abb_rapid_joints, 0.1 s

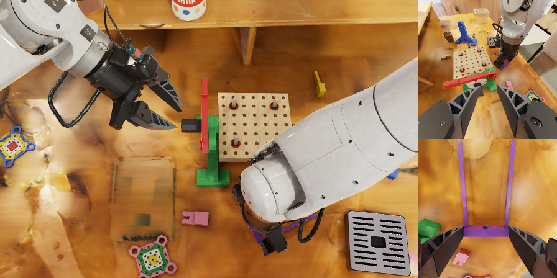R joints 31 -85 -61 -122 -104 -23 -10, 248 -49 31, -3 6 -100, -92 -39 0, 75. L joints -17 -41 26 -88 -56 3 -69, 401 90 212, -21 -64 -74, -95 31 1, 42. Camera 94 39 784, 42 -1 -91, -4 -100 0
T_ROB_R: MoveAbsJ [30.6,-84.7,-60.9,-122.1,-103.6,-23.2,-9.5], vmax, fine, tool0;
T_ROB_R: g_MoveTo 75.0;
T_ROB_L: MoveAbsJ [-16.5,-40.5,26.3,-87.7,-56.0,3.4,-69.3], vmax, fine, tool0;
T_ROB_L: g_MoveTo 42.2;

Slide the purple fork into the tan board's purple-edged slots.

T_ROB_R: MoveAbsJ [33.4,-83.8,-59.8,-123.5,-102.5,-23.7,-11.1], vmax, fine, tool0;
T_ROB_R: g_MoveTo 34.6;
T_ROB_L: MoveAbsJ [-16.0,-39.3,26.7,-89.2,-56.1,4.9,-66.3], vmax, fine, tool0;
T_ROB_L: g_MoveTo 42.8;
